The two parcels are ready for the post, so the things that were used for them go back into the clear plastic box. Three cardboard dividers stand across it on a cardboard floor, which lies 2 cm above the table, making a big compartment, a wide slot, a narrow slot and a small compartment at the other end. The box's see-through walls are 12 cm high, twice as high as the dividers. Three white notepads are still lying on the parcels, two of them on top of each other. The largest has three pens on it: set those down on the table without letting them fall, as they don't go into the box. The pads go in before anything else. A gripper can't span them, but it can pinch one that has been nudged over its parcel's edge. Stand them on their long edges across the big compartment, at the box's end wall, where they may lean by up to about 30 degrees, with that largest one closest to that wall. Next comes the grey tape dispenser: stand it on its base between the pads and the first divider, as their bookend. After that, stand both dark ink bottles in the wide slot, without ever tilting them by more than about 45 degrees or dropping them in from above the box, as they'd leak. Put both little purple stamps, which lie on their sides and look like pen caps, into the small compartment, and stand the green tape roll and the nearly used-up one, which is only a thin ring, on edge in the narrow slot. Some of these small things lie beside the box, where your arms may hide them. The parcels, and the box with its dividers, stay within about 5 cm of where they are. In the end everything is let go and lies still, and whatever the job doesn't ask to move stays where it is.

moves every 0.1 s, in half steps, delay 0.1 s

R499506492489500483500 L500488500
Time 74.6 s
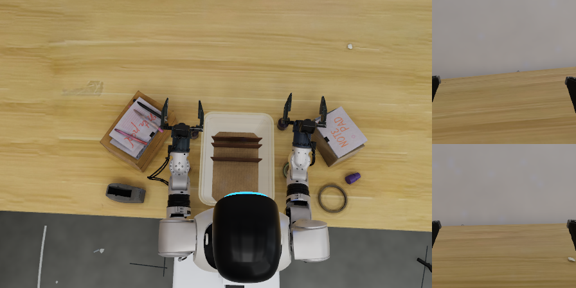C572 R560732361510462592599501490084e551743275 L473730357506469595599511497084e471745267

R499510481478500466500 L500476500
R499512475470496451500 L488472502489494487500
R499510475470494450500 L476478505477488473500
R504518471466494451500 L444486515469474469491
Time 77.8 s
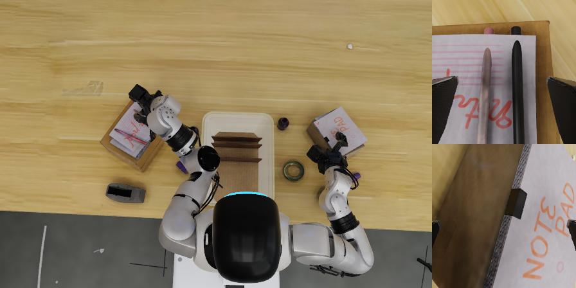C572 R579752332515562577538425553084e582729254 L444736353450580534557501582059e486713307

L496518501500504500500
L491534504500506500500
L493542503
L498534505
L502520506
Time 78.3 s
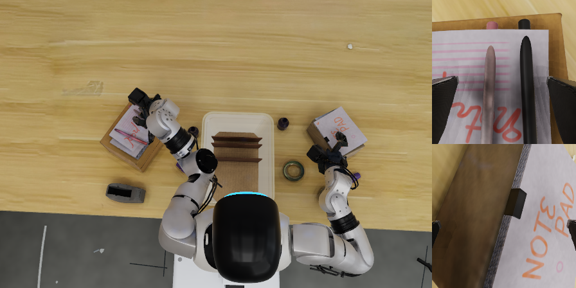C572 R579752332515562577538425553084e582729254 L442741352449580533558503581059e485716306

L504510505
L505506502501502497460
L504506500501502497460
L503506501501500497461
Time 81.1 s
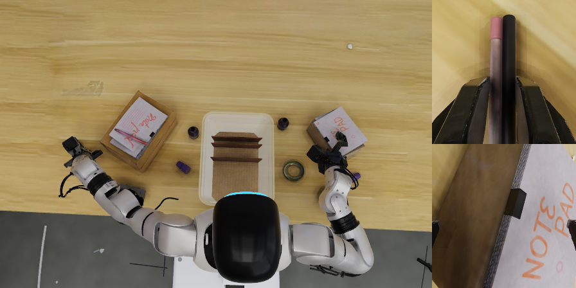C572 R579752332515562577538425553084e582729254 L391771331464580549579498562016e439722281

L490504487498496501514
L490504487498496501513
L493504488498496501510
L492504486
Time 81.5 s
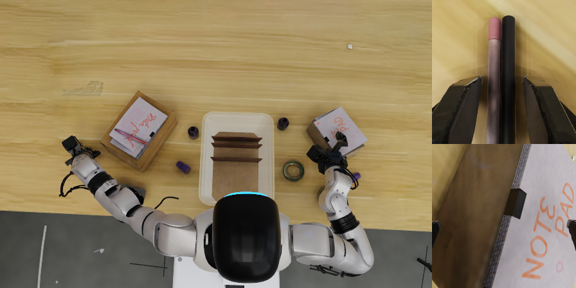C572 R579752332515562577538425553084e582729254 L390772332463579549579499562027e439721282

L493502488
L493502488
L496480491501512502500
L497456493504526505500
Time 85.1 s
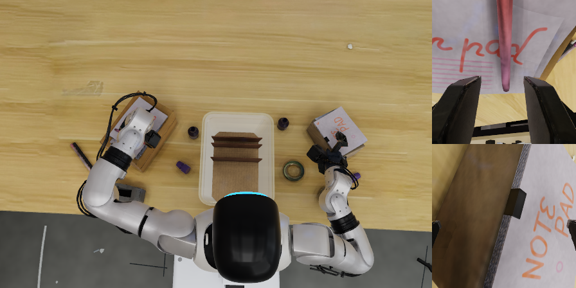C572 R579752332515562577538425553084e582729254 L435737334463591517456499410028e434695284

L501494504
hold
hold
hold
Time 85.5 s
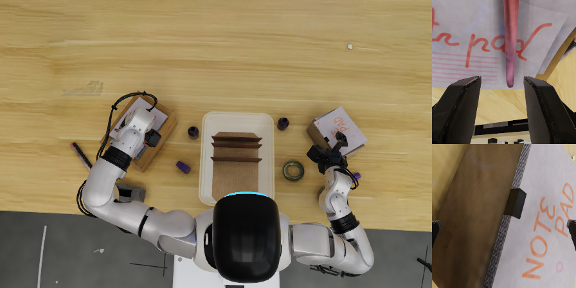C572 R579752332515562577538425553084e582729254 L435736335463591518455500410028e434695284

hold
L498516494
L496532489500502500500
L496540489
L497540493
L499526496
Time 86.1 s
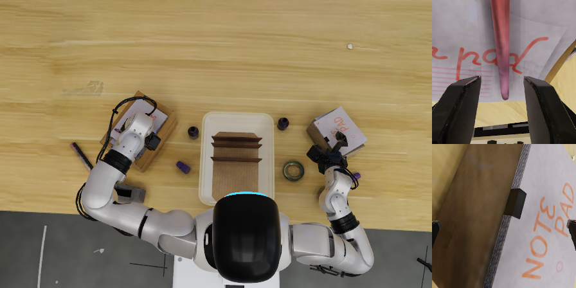C572 R579752332515562577538425553084e582729254 L435740334463591519455501411028e433695283

L501516497e501494502
L501508497498502501471e501492502
L502508495496500500471
L499510492496500500485
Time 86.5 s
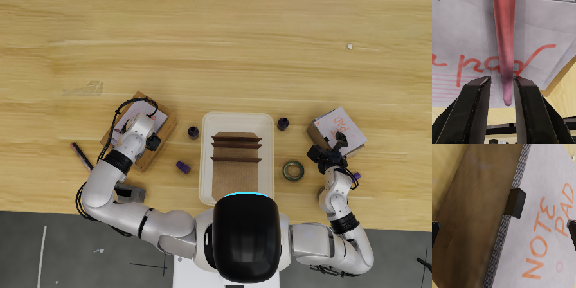C572 R579752332515562577538425553084e582729254 L435742334462590520455501411011e433695283

L500508494496500500494
L502508495497500499494
L500506494497500499494
L476480482502504493494
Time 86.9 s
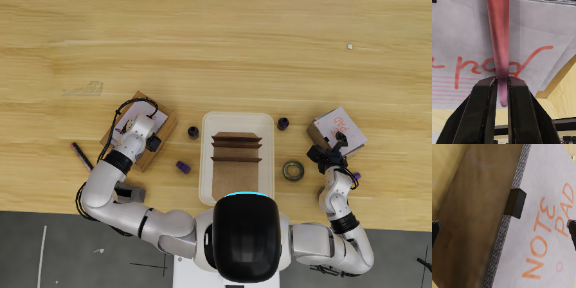C572 R579752332515562577538425553084e582729254 L435742334463591520455501411006e433694282

L449452468504510488494
L414466456507512484494
L399492455509514484494
L385530452505512490494
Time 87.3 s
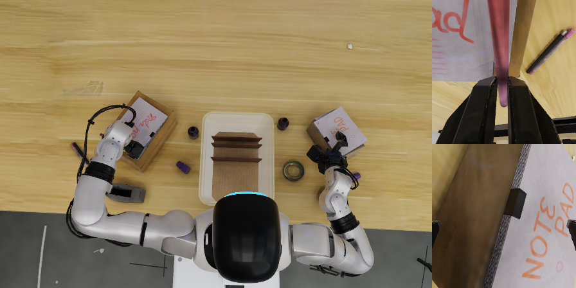C572 R579752332515562577538425553084e582729254 L423738327468592522452505412006e431689273

L381550454502510495494
L379572453498506505494
L377582449495504510494
L391592450494506513494
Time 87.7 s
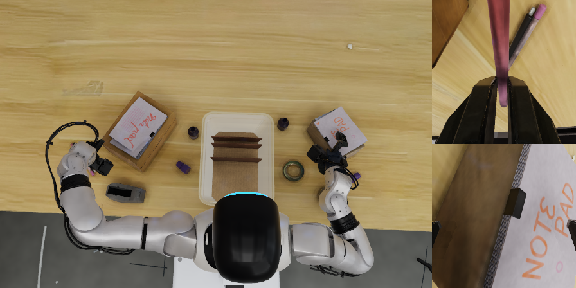C572 R579752332515562577538425553084e582729254 L403748319473593525448507415006e430690270

L394592449494506517494
L417578457496508517494
L435564465497508514494
L455542477498506511494
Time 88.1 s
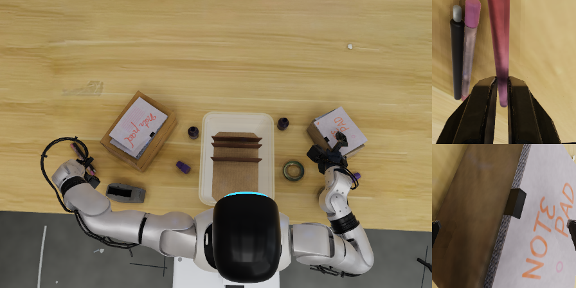C572 R579752332515562577538425553084e582729254 L390766313470592525442503418006e431700276

L467532481497502510494
L474512482498500507494
L483506483496500506494
L493508481493500503514
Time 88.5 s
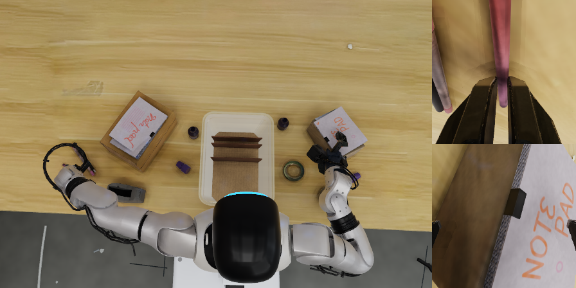C572 R579752332515562577538425553084e582729254 L386771313468591528441504420006e432706279

L495508482493500503514
L495506482493500503511
L494502485
L493502488
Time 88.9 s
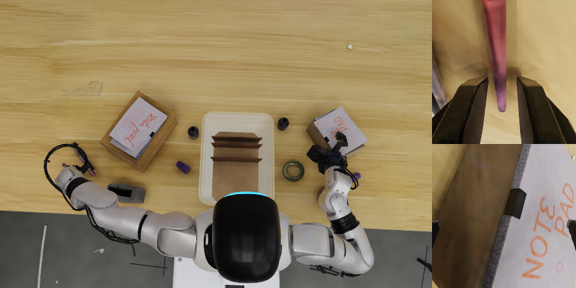C572 R579752332515562577538425553084e582729254 L386772312468591527440503420019e432706279

L496500489
L497500493
L509474501507490495500
L515446505515480490500
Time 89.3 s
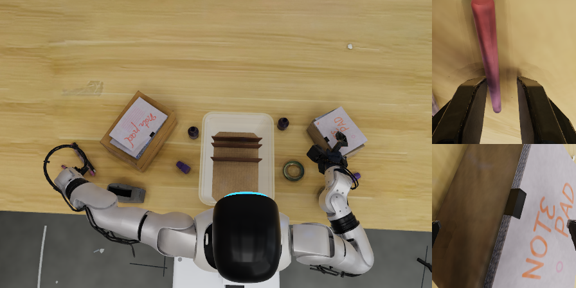C572 R579752332515562577538425553084e582729254 L385771310466591524441499419019e432705278

L558428516522468474500
L593424528526458466500
L626430531522456457510
L643438531521458453510
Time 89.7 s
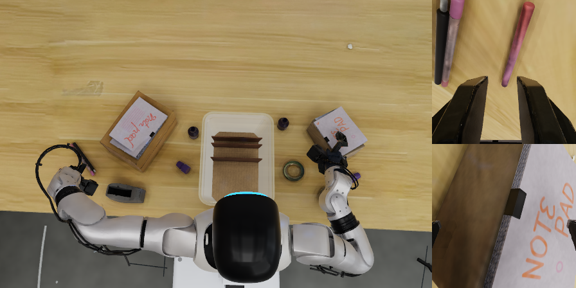C572 R579752332515562577538425553084e582729254 L393759308472593524460511409022e430692268

L645442525519458454518
L643442520519458456514
L644446522521456455521
L640448519524454456515
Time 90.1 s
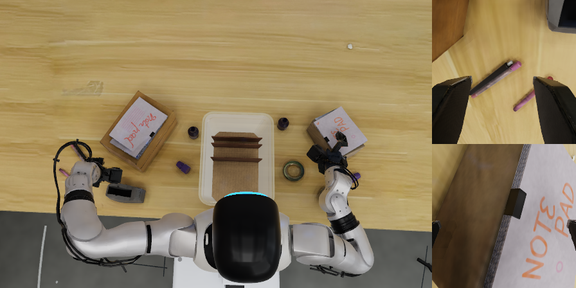C572 R579752332515562577538425553084e582729254 L416749310488595528489527404044e433680261

L633454523529454459522
L624460527532454462515
L606474541536456467522
L590484549540456471515
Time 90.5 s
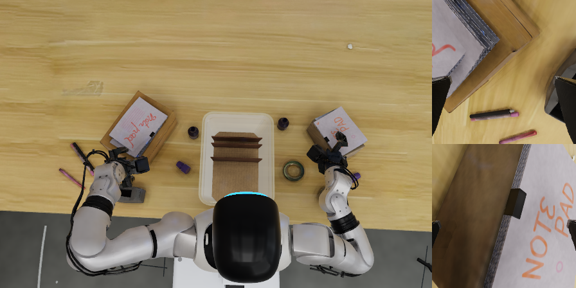C572 R579752332515562577538425553084e582729254 L438741314502590543523541412072e436676257

L558504572543456479508
L534518588544454487500
L501526590537460496500
L478524586531466503500
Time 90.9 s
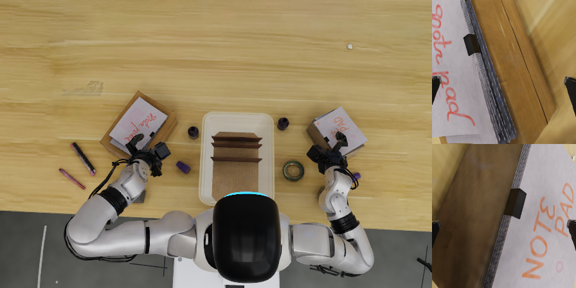C572 R579752332515562577538425553084e582729254 L450744327501577564550555433083e432684264

L470508557520478507500
L480498527511488506500
L488488509506496504500
L501488508
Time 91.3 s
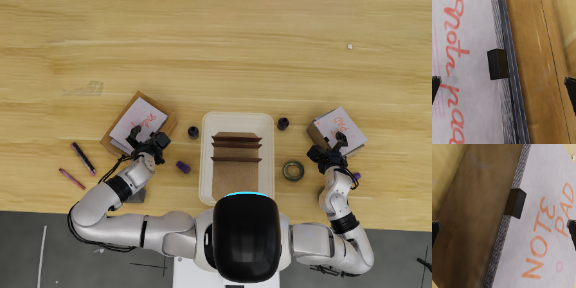C572 R579752332515562577538425553084e582729254 L447747335491571570557561445083e430691272

L503490507
L503490507
L503490507
L502492506
L501494504
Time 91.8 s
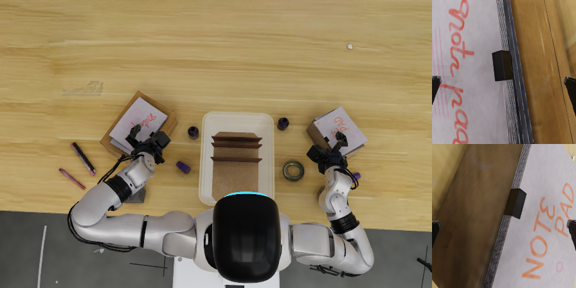C572 R579752332515562577538425553084e582729254 L447747335491570571557562446083e430691272

L501496504
L499496503
hold
hold
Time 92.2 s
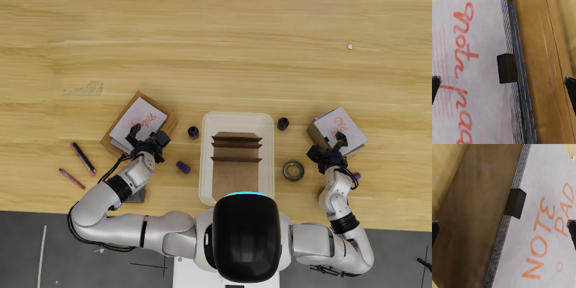C572 R579752332515562577538425553084e582729254 L447746336491570571557562446083e430692272

hold
R503514501500502500500 L501516502
R505528502500504500500 L501530502500504500500
R506534504 L500538500
R505532502 L499534498
R503520501 L501522497
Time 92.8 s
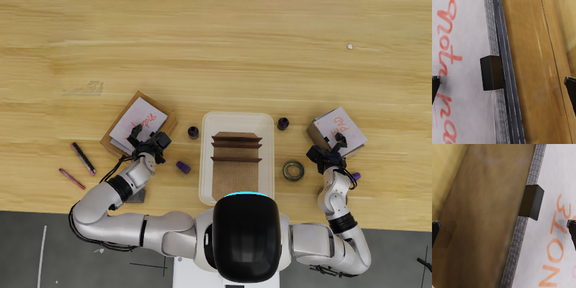C572 R580756333516562577539424552084e580730253 L447750337492568572556563446083e430693273

R499514498 L502518493
R486516491503500497500 L513522484507500512500
R473518485508500493500 L526526477522500528500
R460516481513500489500 L535528469530500538500
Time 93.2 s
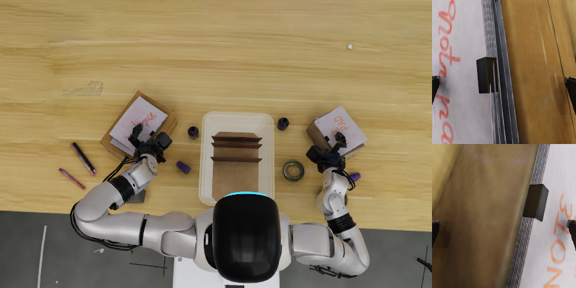C572 R580756333518557580537421548084e579731252 L447751338488562577553570452083e430697274

R453516479513498489500 L540526465530502540500
R466514485506498493500 L523520472516500526500
R479512491 L509516479502502512500
R489496500515498488490 L499500487509500518491
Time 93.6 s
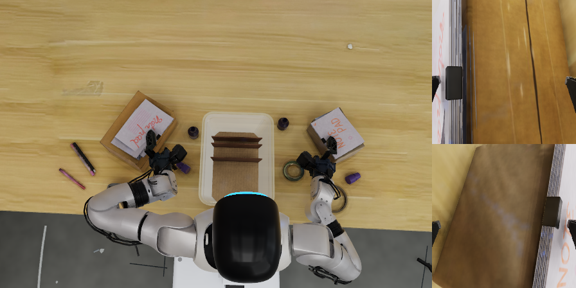C572 R575757331523549584532415541084e575734249 L453753335477544587538586467084e433709278

R491480505532498477490 L500484494522500530491
R492474512543498466473 L505476496530502540473
R492466518548498462478 L504470500536502544477
R488468518548498462467 L509472501536500544466
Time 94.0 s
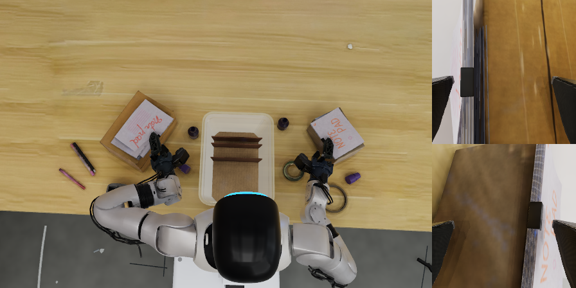C572 R575754332528530591520405525060e573736247 L453749335471526592523595480060e435714279

R487470516549498462477 L509472501539500545477e529564487
R487482510531496475488 L506482498525500531488e518544485
R489496504513496489500 L500484500514500518500
R492498501 L501490502504502505500
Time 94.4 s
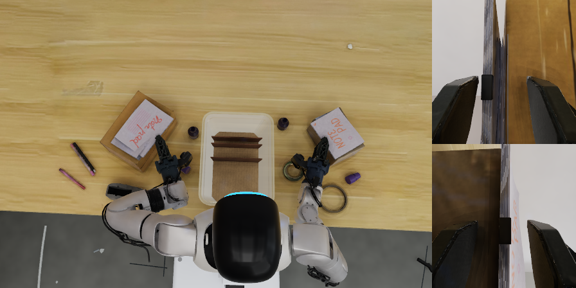C572 R574749335531502595502400502032e569738248 L454746335467502595502600498032e439723278

R492500501 L506500498
R492500501 L506502498
R492500501 L507504497
R494500500 L506504498
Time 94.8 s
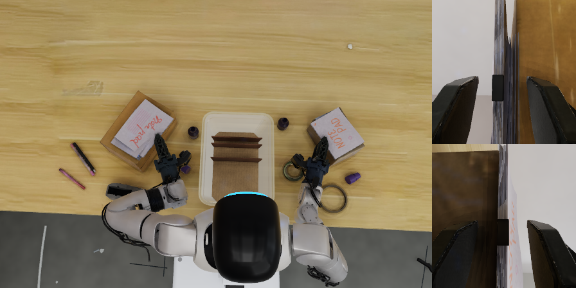C572 R573749335531501595501400501032e569738248 L454745335468500595500600500032e439723278

L504504499
hold
hold
hold
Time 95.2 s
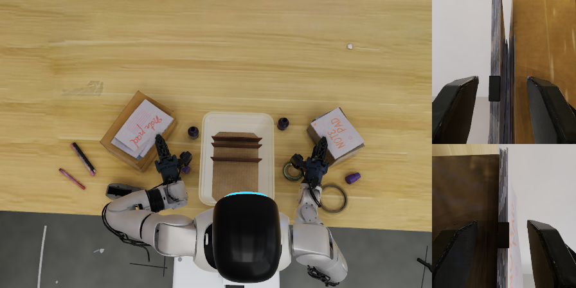C572 R573749335530501595501400501032e569738248 L455745335468501595500600499032e439723278

hold
R503500503500498500486 L500496506500498500486
R506500504500496500486 L498494511500496500486
R506500504500498500474 L497496510500496500474
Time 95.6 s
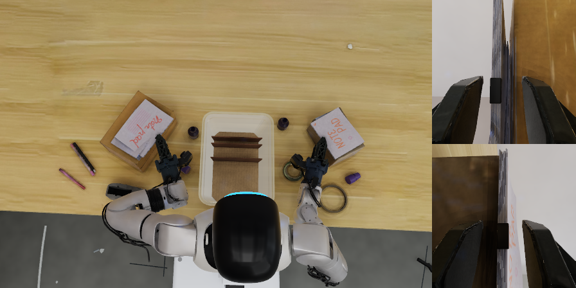C572 R573749335529501596500400501022e569738248 L455745335468501595501600500023e439723278

R507502502500500500481 L495500504498496501480
R507502502500502500494 L496502501498498501493
R506502500498502501495 L496502501498498501494
R506502500499502503494 L496500501500498500494
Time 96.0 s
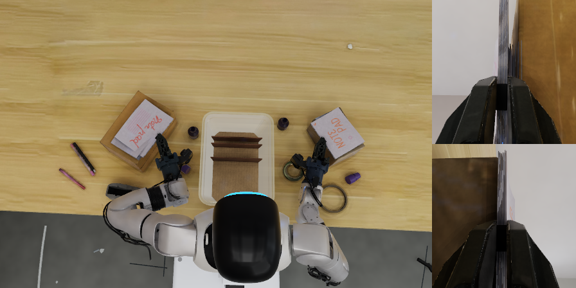C572 R573749335528500596500400500006e569738248 L455744336467501595501600500007e439724279

R497502497 L503500497
R488502492 L510500492
R483502489 L515500488e514528480
R479502489 L515500488e513528478
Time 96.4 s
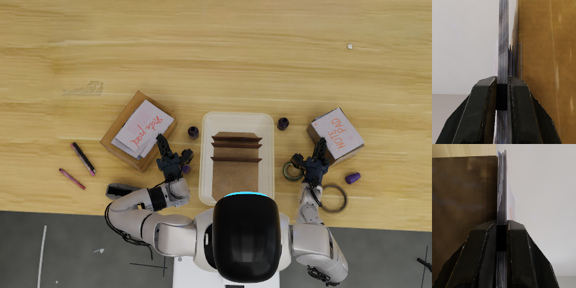C572 R573749335529500596501400500006e569738248 L456745336467500594501600500007e440725278

R483502494 L510500494
R488502496 L504498499
R492502497499498498515 L502500499500500500514
R493502498499498498515 L501500497500500500514
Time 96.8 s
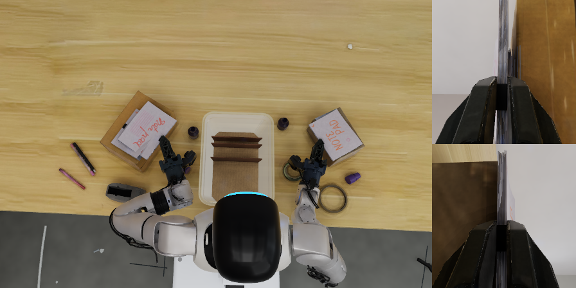C572 R571749334530500596501400500007e568739247 L457745335467501594501600500008e442728276

R493500498499498498511 L501500497500500500511
R496500500
hold
hold
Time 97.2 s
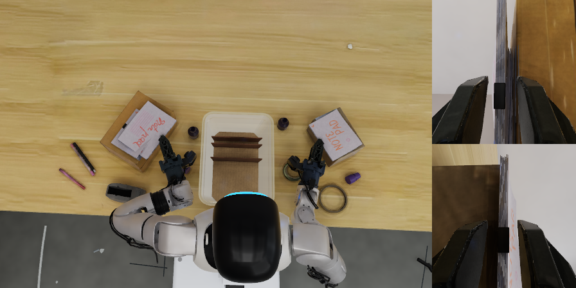C572 R570749334529501596500400501019e568739247 L457745334466501594501600500019e442728276

hold
R508500503 L493500505
R514500508 L488500507
R516500509 L487500510
R517502506 L492502507
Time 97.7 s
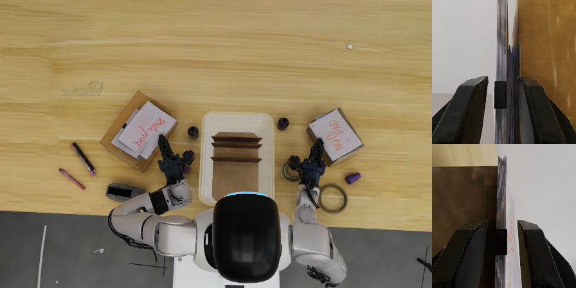C572 R571749334528500596500400500019e568739247 L456744335466500594501600500019e441727276

R512502504 L495502504e499502492
R510500503 Le499504492
R507500502 L498496501
R507500502 L499496503
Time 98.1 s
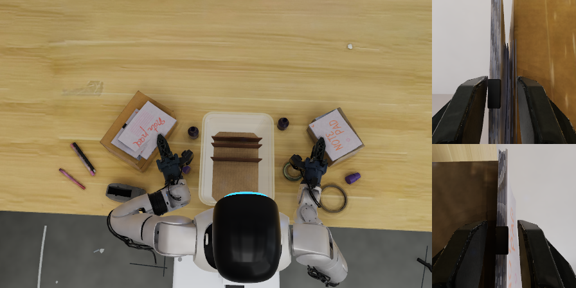C572 R572749335528500596500400501019e569738248 L455745335467501594501600499019e441727275

R507500502
R507500502
R504500500
hold
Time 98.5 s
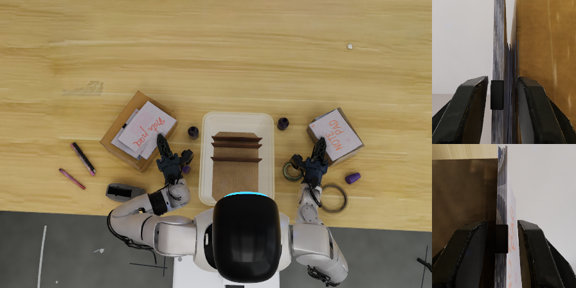C572 R572749335528501596500400501019e569738248 L455745336467501594501600500019e441727275

hold
hold
L501498502500500500480
L501500502500500500480
L500502500498500501492
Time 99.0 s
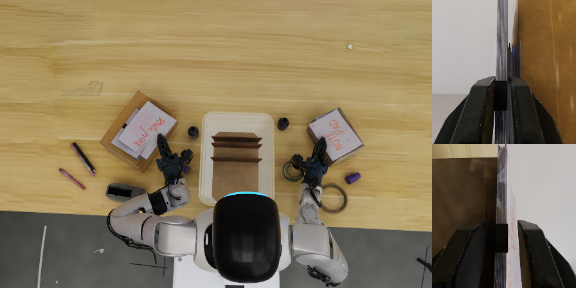C572 R573749335529501596500400501019e569738248 L455744336467500594501600500007e441727276

L500502500498500501494
L500500500498500501494
L500500500500500500494
L501488497
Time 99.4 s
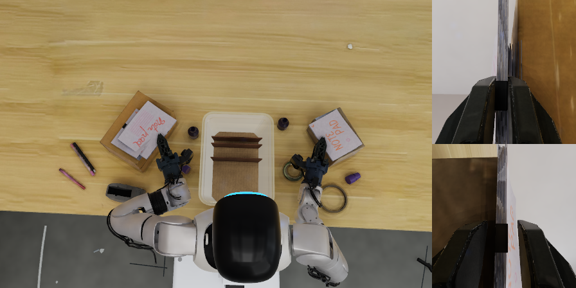C572 R573749335529501596500400501019e569738248 L455744336467501594500600500007e440727276

L502476499
L500458504490516495494
L498448511479532491494
L512442515469536471494
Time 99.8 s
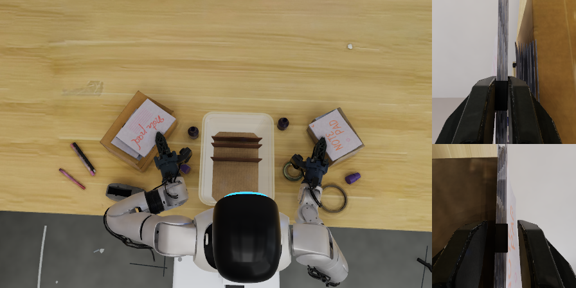C572 R573749335529501596500400501019e569738248 L454739337471503596500600496007e438721276

L533456513462532451494
L550456506458524441494
L558444505462522440494
L575444494462524440494
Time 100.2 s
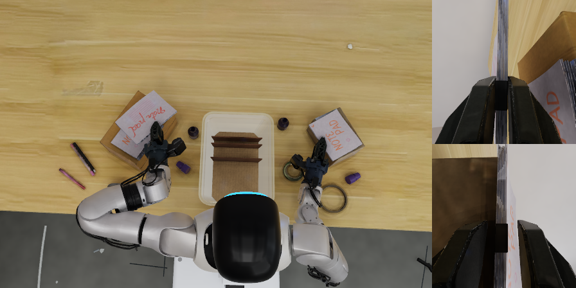C572 R573749335529501596500400501019e569738248 L457729339490529595521594474007e430698274

L582440485463524444494
L596438471462530446494
L601438461462532451494
L602442452462534452494
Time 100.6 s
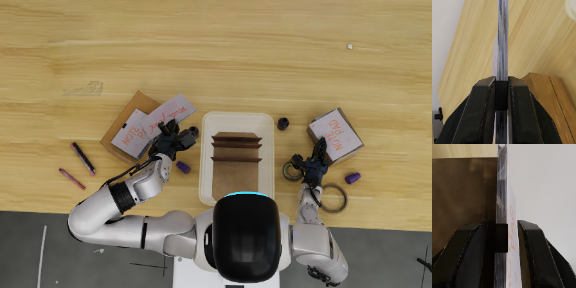C572 R573749335529501596500400501019e569738248 L471719336518549585542575448007e431687270

L603446445463538454494
L596452439462538457494
L595452435463540459494
L589460431461540461494
